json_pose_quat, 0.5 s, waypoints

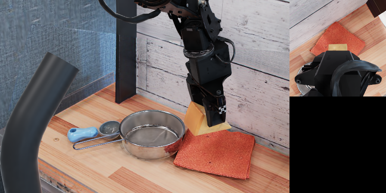R 369 -3 80, 18 -12 -98, -53 -85 1, 36. Camera -109 -282 423, 67 55 -51, 63 -77 0
{"arm": {"position": [0.369, -0.003, 0.080], "rotation": [0.035, 0.955, -0.273, 0.106], "gripper": 0.036}}

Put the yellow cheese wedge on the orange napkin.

{"arm": {"position": [0.371, -0.023, 0.046], "rotation": [0.030, 0.953, -0.286, 0.096], "gripper": 0.026}}
